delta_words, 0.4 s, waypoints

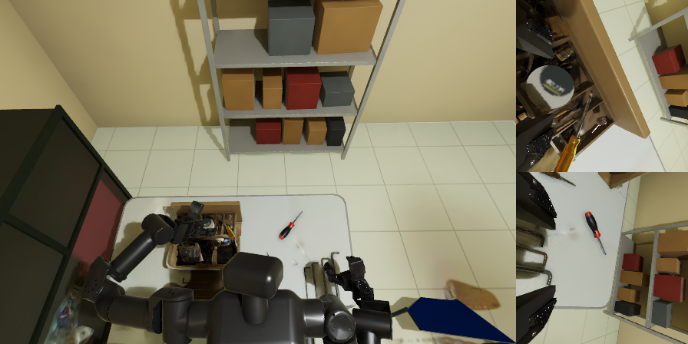R 311 1204 379, -20 58 79, 97 -1 25, 82. L -272 1241 559, 27 83 49, 87 0 -49, 82. Camera 1392, -2 82 57, 100 2 0

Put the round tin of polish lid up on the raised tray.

L right 3 down 15 away 2 tipaway 0 open 1
